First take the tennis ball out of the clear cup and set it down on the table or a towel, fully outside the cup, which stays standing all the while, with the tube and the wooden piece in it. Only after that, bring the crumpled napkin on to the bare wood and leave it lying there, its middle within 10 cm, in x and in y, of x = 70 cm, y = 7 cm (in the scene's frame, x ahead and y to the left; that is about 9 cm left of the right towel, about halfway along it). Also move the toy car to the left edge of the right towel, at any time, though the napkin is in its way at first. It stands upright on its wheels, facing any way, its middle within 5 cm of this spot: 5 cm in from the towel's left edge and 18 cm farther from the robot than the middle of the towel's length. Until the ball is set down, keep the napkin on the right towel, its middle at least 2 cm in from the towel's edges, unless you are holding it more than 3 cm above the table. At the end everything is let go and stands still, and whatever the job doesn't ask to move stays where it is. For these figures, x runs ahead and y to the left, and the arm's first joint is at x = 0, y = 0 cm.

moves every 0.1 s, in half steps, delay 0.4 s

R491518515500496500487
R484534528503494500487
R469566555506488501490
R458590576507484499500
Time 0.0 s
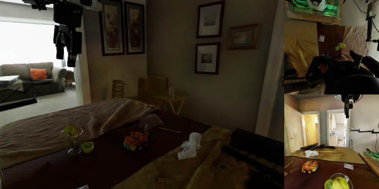C516 R434517382479598507432481571089e370444288

R449608591508480501500
R445616599508478501500
R445618602510478503500
R448618602510478503500
R449620601510478503500
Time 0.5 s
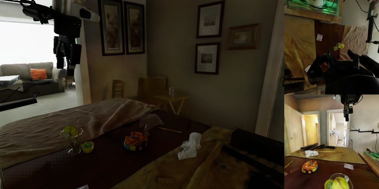C516 R430526389479598507429480567076e373444290

R449622601510476503500
R453628593511476501500
R457634587511476501500
R467638572510480503500
R476640557508482504500
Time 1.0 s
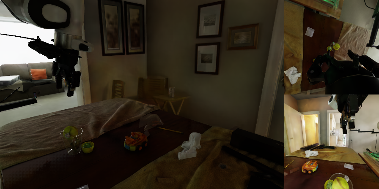C516 R419548407478597509420477556076e381442303

R487618538507486502500
R495596527507490502500
R499554518506494501500
R500522516506496501500
R500500516506498501500
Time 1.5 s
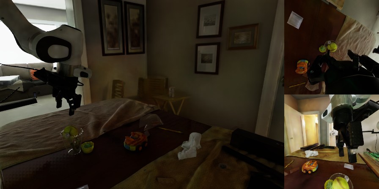C516 R412574420476597510414474544076e390445320

R500490516506498501500
R500490516
R498492514
R499494511
R499496506
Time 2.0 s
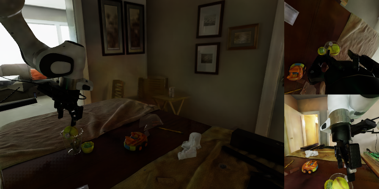C516 R411584421475596509413474541076e394448328

hold
hold
hold
hold
R507520502500506500500
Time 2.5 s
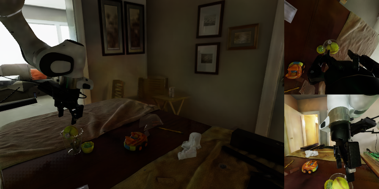C516 R411583423475596511413473540076e394448328

R515542506500512500500
R514558505500512500500
R511568501498508501500
R506562498
R503554498
R502544499
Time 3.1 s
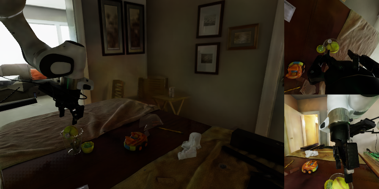C516 R412585424475596513414472542076e395448329

R501540502
R501528502
R500520503
R501512504
R501506504
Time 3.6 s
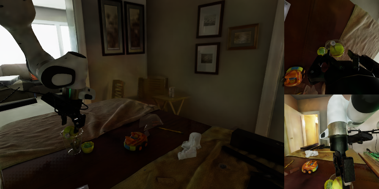C516 R413594423475596513415472544076e399452335

R501504504
R501504504
R501506502
R501504502
hold
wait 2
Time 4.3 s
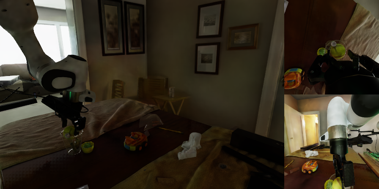C516 R413597424475596513415472544076e400453337

hold
hold
R499500498499500498460
R499500498499500498460
R500500497499500498463
R500500497499500498473
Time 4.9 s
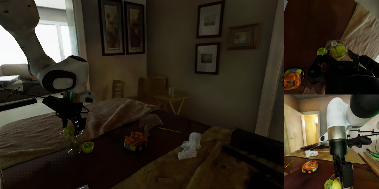C516 R413598424475596513415472544076e400453338

R500500497499500498475
R500500497499500498476
R500500497499500498476
hold
hold
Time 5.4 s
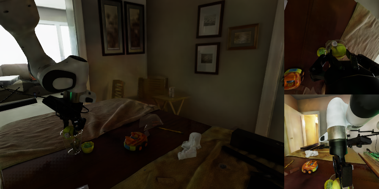C516 R413597424475596513415472544059e400453338

hold
hold
R499486498
R500472500
R500458500
R500446500
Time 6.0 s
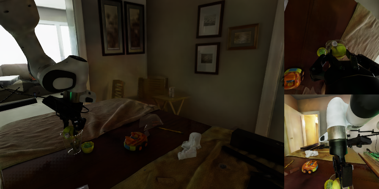C516 R413598424475596513415472544059e400453338

R499430496
R498420494
R498418491
R498422491
R498442491
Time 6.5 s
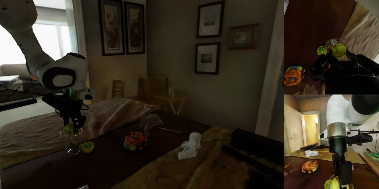C516 R413594425477596514414473544059e399452336

R498464491
R500480490
R499488488
R499490488
R497490490
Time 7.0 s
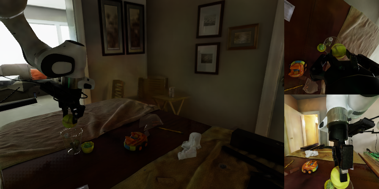C516 R413583425477596514414473544059e395448329

R499490493
R500490497
R500492500
R498496501
hold
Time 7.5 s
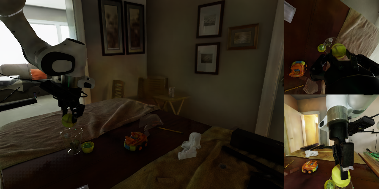C516 R413582424476596513415473545059e395448328

hold
hold
hold
hold
hold
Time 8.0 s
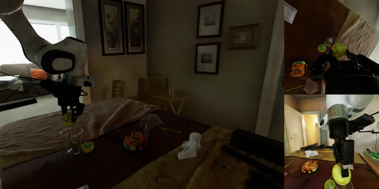C516 R413581424476596513415473545059e394447327

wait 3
R520502484
R540504466498500497490
R573504435497498492490
R598504405494496489490
R614502383495496487490
R620496371493494485490
R620494368493494485490
R616492369493494485490
R614494370495494487490
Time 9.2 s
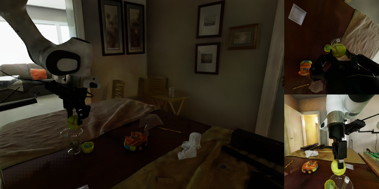C516 R424582417479597510414477546058e395447326

R612494371496492488490
R612496374497492490490
R613496376497492490490
R613500378497492487490
R614504380497492487490
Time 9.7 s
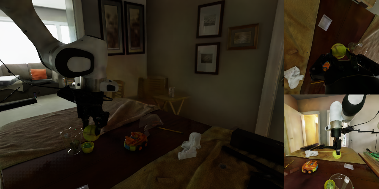C516 R449583394489599505413488547058e397445319

R606534392497492487490
R600566404497492487490
R571612434500494490490
R546646461501494494490
R523644484502494496490
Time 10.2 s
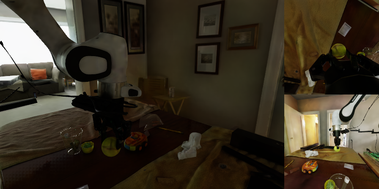C516 R472583371495600500411495546058e401445315

R513628500503494498490
R509592508503496498490
R510564513506496498490
R514534515506496498527
R513516513506496498527
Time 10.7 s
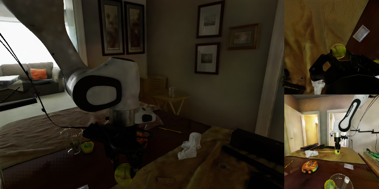C516 R482601358499600498411500545058e413450321

R511506511508498497527
R509504511508498497518
R506504508506498498509
R505506506506498498500
R504506505
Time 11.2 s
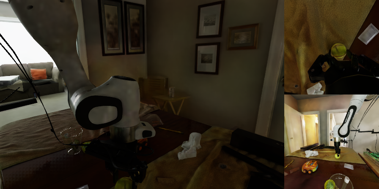C516 R482611359499600497410500544072e420455327

R501506502
R500504500
hold
hold
hold
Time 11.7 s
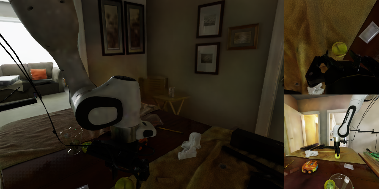C516 R484611360500600500410500544086e420456327

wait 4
R497474500
R497448500
R510408510
R518374519
R551384546499498498500
R581408571
R603448589498500497500
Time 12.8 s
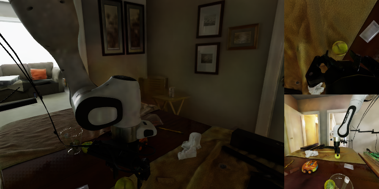C516 R484609361501600501410500544086e420455326

R616482600496500498500
R626506605496500498500
R630520611
R633526614494502499500
R634526619496502498500
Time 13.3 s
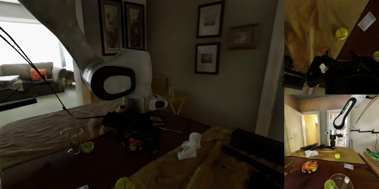C516 R496591372504600505409501541086e416452323

R635528620
R635530620497502500500
R631534616
R629538612496502498500
R610538594
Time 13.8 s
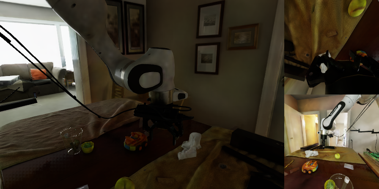C516 R518591391507600507408504540086e428464334

R592536578
R562526550496504501500
R541516529496504501500
R523506513494504502500
R511500504494504502500
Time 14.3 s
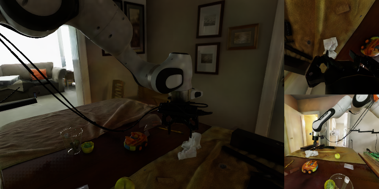C516 R538596410509599509408505538086e440484343

R504496502494504502500
R501498502494504502500
R500498500494504502500
hold
hold
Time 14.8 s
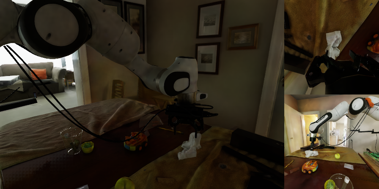C516 R545599415509599509408505538086e445495346

hold
hold
hold
hold
hold
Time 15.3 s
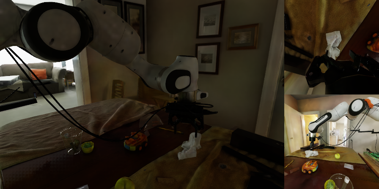C516 R545598415508600506409505540086e445497347

R520510502507504492500
R544520504512510486500
R551554506512510483500
R547588501512510486500
R532594502509506488500
R524586504508504491500
R519562508507502492500
R517542509506502495500
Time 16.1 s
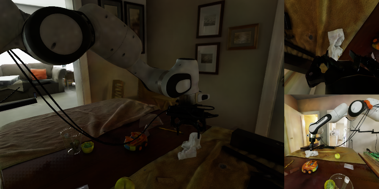C516 R549602416512599509410507543086e446499347

R517520509506502495500
R516508508506502495500
R513502507506500495500
R512500506505500496500
R512500506505500496500
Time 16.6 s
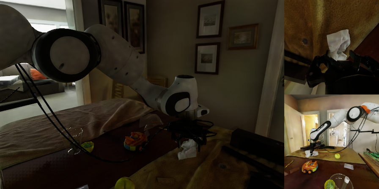C516 R550616415515598509411509545086e448507348

R511500504505500496500
R510502503
R507502502
hold
hold
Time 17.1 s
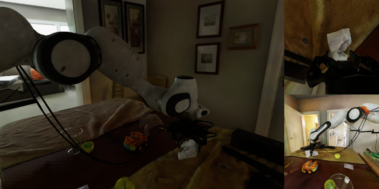C516 R551616416516598510411510545086e449509348

hold
hold
hold
hold
R499500498500500500460
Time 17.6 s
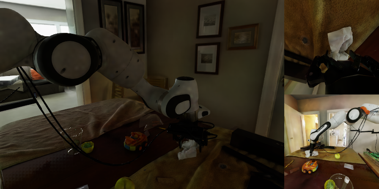C516 R552617416517598512412510546086e449509348

R499500498500500500460
R499500498500500500460
R499500498500500500460
R499500498500500500460
R499500498500500500460
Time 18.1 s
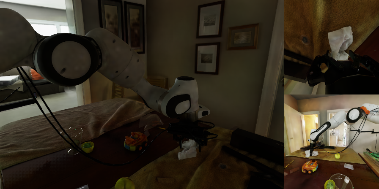C516 R552617416517598512412510546077e449509348

R499500498500500500460
R499500498500500500468
R499502498500500500478
R499502498498500501485
R498502497498500501485
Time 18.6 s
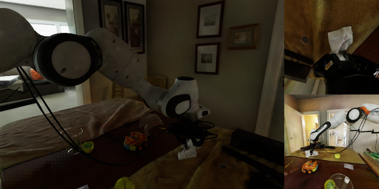C516 R552617416517598512411510545027e449509348

R499500498498500501485
R499500498
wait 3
R499486498
R500474500
R500452500
R500432500
R497424500
R493426498
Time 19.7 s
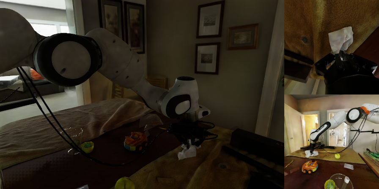C516 R552617416517598512412510546015e449509348

R491448495
R489470493
R487488490
R487494490
R487494490
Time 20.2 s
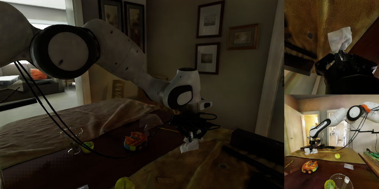C516 R554607417518598513412510546015e448505347

R488492491
R489492493
R491492495
R495494497
R496496498
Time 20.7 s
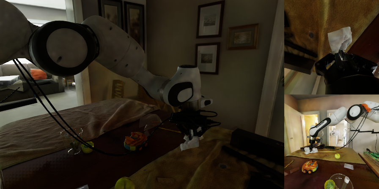C516 R554605417517598513412510546015e448504347

hold
hold
hold
R503502500
R504502499
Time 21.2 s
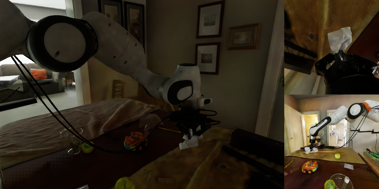C516 R552604416516598512411509546015e447502347

R504502502
R504502502
R504502502
R504502502
R484504515502504499490
R467506529502508499490
R434510552502516499490
R409512569500522497490
R389510579500524497490
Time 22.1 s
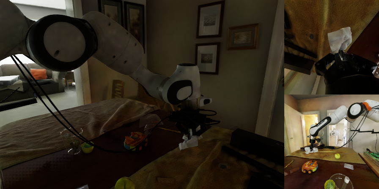C516 R552604416516598511411509545015e447501347

R379510582500524497490
R387520570502524496490
R400532558502522496490
R436542532502518496490
R467548513503512498490
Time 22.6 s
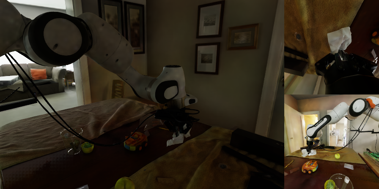C516 R538607428516598510415509552015e441499353

R494544499503510498490
R509542495503508498490
R513530500505506496540
R512520506505504496540
R510512510506504498540
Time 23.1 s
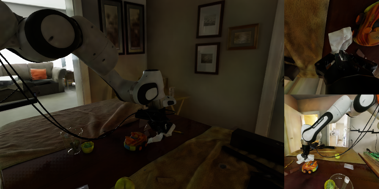C516 R521614438517598507419510558015e433498360

R510508510506504498540
R510506510506504498536
R510506510506504498527
R507508509504504499517
R503508508503504500508
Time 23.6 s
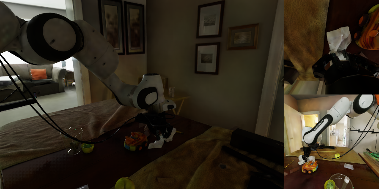C516 R522617436518598507420510559040e433499360

R502504509
R502502509
R501500507
hold
hold
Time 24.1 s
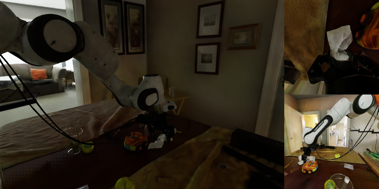C516 R523618437519598508421510561072e434500360

hold
hold
hold
hold
hold
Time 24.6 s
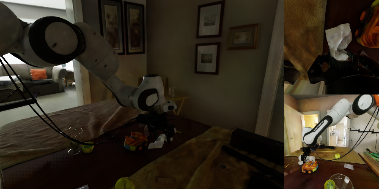C516 R523618438519598509421510561072e434500360

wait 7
R499476498
R499452498
R499408498
R496372495
R456368489506502498517
R413382479513502497517
R364428469520504497514
R330464465525504496500
R320496458525506496500
R322510451525506496500
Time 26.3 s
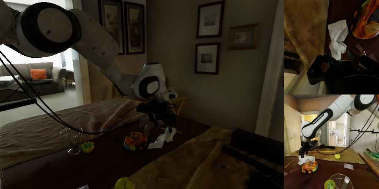C516 R523603440520597511422509561080e432492358

R355512451520506497500
R389510452516506498500
R435498459510506497500
R468488466506506498500
R487482474506504498500
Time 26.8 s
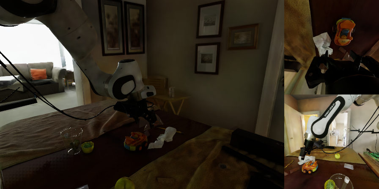C516 R498600440523595523422503563089e421475354

R497480480506504498500
R499482483506504498500
R499484483504504499500
R498488484
R499490488
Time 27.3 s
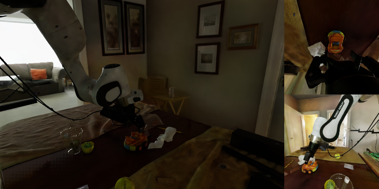C516 R487602437523594527423501564089e417470352

R501494492
R502498496
R504502499
R504502502
R504502502
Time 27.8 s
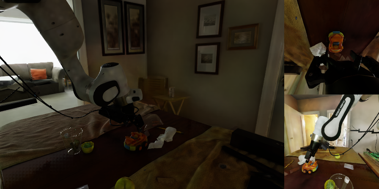C516 R486600435524593528425499566089e416468351

R502502503
R502502503
R501502504
R501502504
R501502504
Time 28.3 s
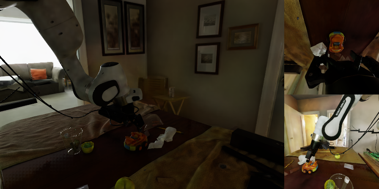C516 R486600434524593528424500565089e416468351

R501502504
R504524502
R507544499500498500500
R510560500
R511570501
R511564507
R509554511
R505544513
R505538513
R505526513
R504516512
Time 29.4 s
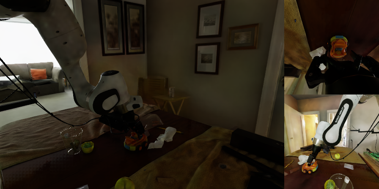C516 R487609432524593527424501565089e418472354

R504510512
R503506510
R503504510
R502506509
R503506508
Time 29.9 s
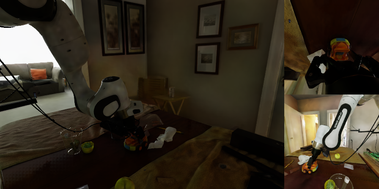C516 R487614433524593527424501565089e420476356

R501506504
R500504503
hold
hold
hold
